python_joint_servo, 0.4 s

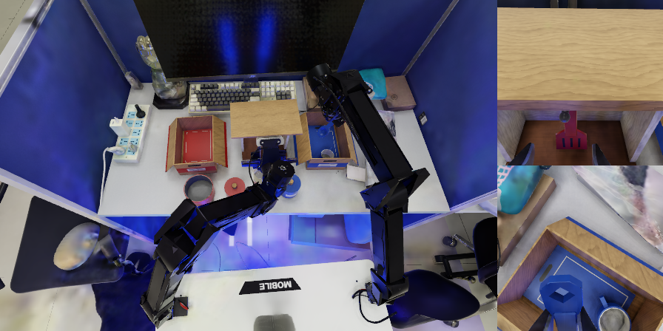R joints 17 131 140 -82 34 73, 501 -259 199, 36 -47 -80, -86 -50 -9, 16. L joints -50 121 75 27 -48 -15, 447 -29 130, 96 -1 -28, -1 -100 0, 37. Camera 36 48 833, 44 -2 -90, -7 -100 -2
right.servo_j([0.293, 2.280, 2.440, -1.429, 0.585, 1.278])
right.gripper.move(0.016)
left.servo_j([-0.878, 2.119, 1.300, 0.463, -0.838, -0.259])
left.gripper.move(0.037)

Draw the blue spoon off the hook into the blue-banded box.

right.servo_j([0.246, 2.389, 2.490, -1.450, 0.461, 1.255])
right.gripper.move(0.000)
left.servo_j([-0.791, 2.274, 1.500, 0.448, -0.757, -0.220])
left.gripper.move(0.036)
